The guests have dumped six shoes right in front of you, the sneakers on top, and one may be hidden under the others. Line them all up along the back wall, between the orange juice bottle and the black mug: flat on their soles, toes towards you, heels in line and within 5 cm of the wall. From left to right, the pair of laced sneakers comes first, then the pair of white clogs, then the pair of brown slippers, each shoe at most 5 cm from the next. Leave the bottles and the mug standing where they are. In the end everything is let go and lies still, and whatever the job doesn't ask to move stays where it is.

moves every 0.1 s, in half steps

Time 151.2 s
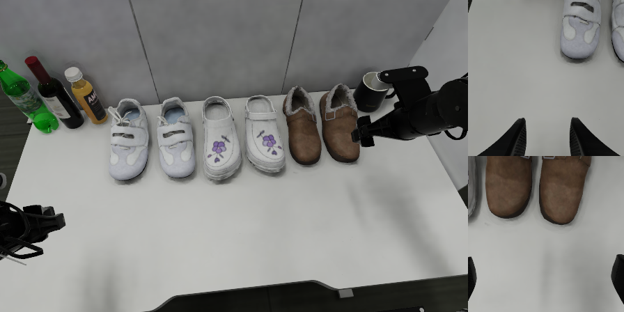C557 R575619337496591542599497515101 L417617297491580559598498518032

R529484462509504507500
R536486457511506507500
R547486446511508507500
R531488462509506507500
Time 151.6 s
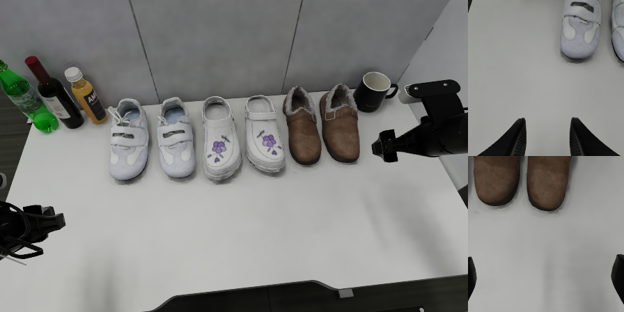C557 R583617329497589545599497513101 L417617297491580559598498518032

R529490462511508507500
R534490455513510509500
R540490449515514509500
R529490462513510507500
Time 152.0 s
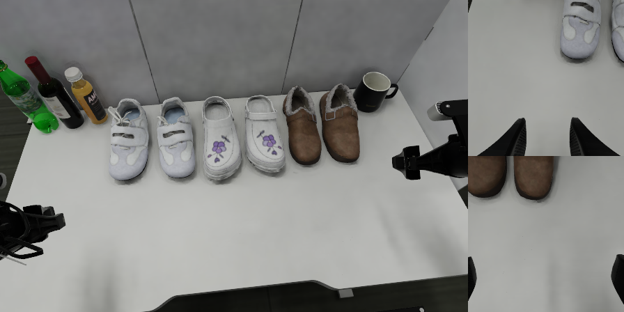C557 R590617320498587549600498507101 L417617297491580559598498518032

R519494469514508505500
R514498475512508505500
R512500477512508505500
R508498481510506505500
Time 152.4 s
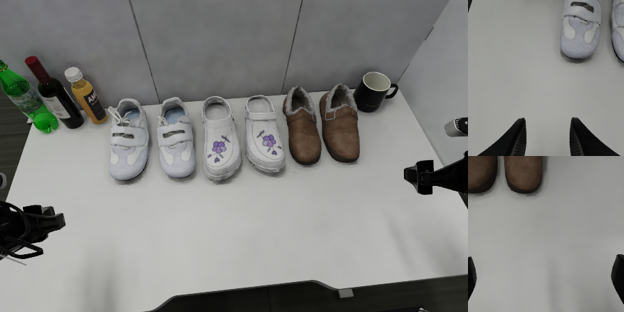C557 R594618314500585553600498503101 L417617297491580559598498518032

R505496486510504505500
R503494492510504505500
R500496494510504505500
R500498494510504505500
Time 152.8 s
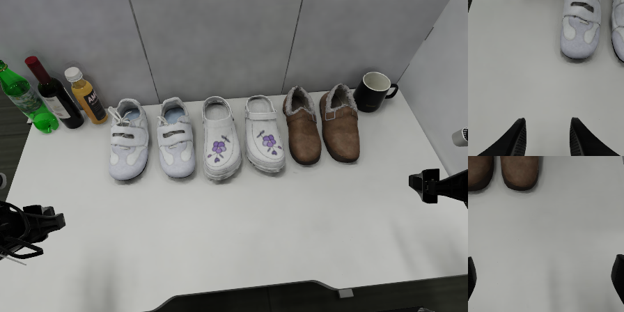C557 R595618310501584554600499501101 L417617297491580559598498518032

R500498494508504503500
R500498494508504503500
R498496500508502503500
R498494506508502505500
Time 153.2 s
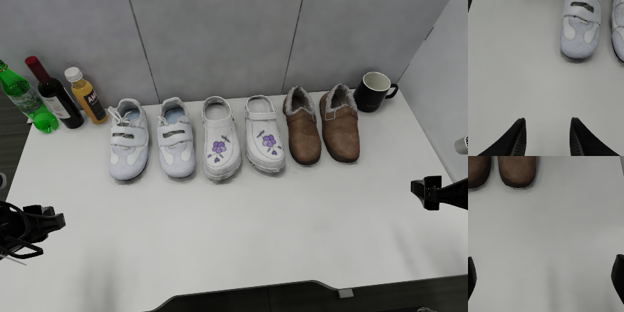C557 R596619308502583555600498500101 L417617297491580559598498518032

R495492508506502504500
R495490510506502504500
R495492510506502504500
R495492510506502504500
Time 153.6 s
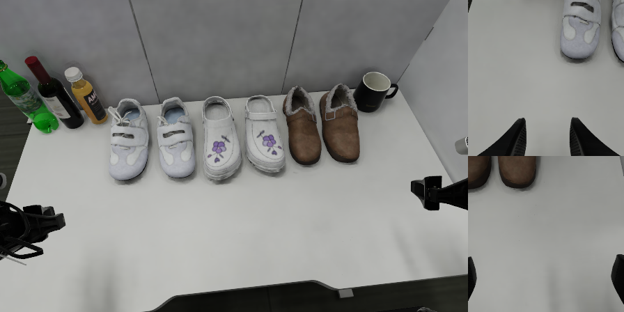C557 R596619308501583556600498500101 L417617297491580559598498518032

R495492508506502504500
R496494506
R498496504
hold
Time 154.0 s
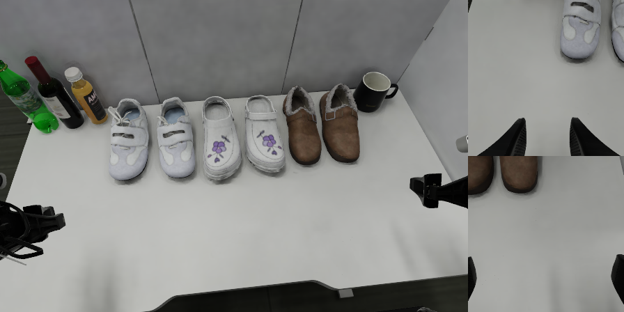C557 R595619309500582557600500500101 L417617297491580559598498518032

hold
hold
L500500500502500500540
L500500500500500500540
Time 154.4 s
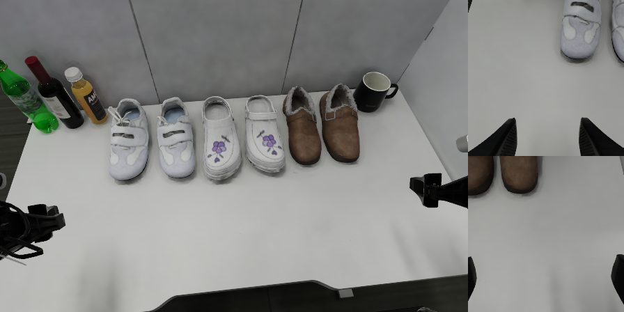C557 R595619309500582558600500499101 L417617297491580559598498518055

L500502500500500500540
L502500502500500500536
L500500500500500500524
L500500500502500500509
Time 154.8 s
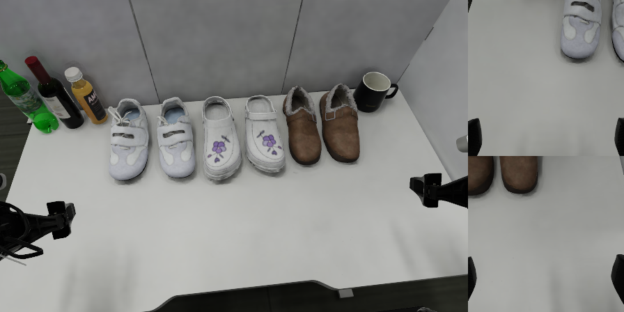C557 R595619309500582558600500499101 L417617297491580559598498518100

hold
hold
hold
hold
hold
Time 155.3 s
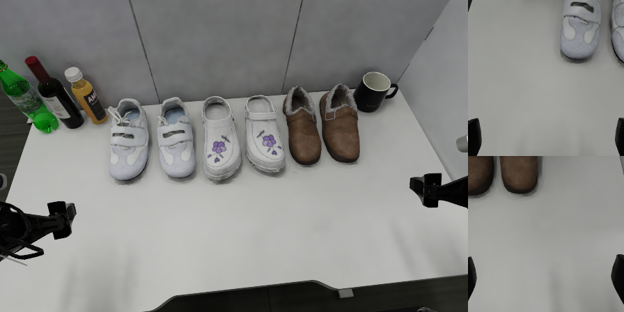C557 R595619309500582558600500499101 L417617297491580560598498518101

hold
hold
hold
hold
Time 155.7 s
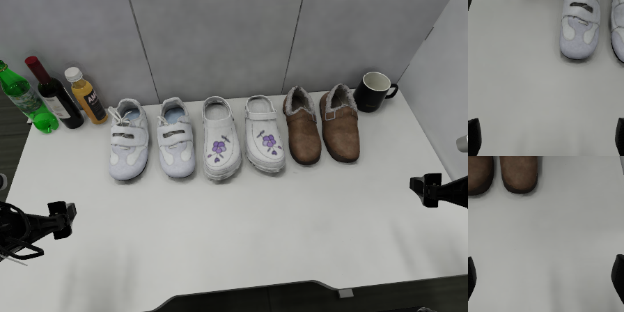C557 R595619309500582558600500499101 L418617297491580560598498517101

hold
hold
hold
hold
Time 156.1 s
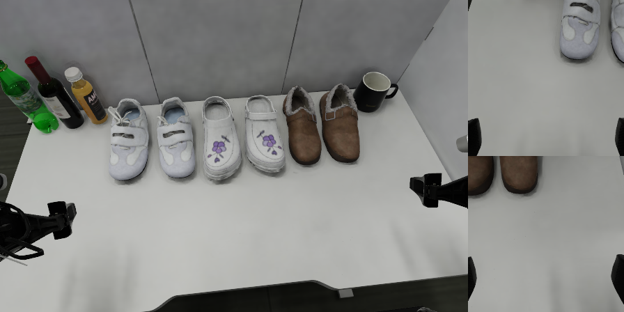C557 R595619309500582558600500499101 L418617297491580560598498517101

hold
hold
hold
hold
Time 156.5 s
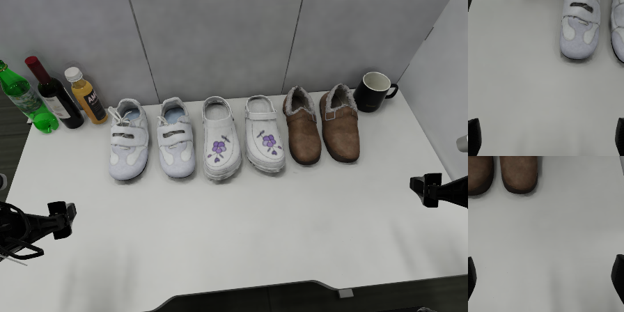C557 R595619309500582558600500499101 L418617297491580560598498517101

done
